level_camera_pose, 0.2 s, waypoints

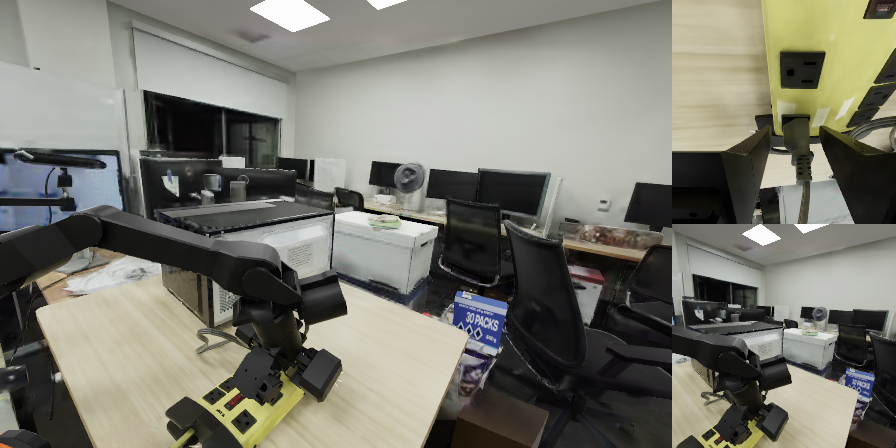R -50 370 408, 14 89 43, -84 -12 53, 45. Camera 431, 2 24 97, 100 -7 0
R488593352514589543416488553045

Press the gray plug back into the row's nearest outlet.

R489593353514589543416488553000
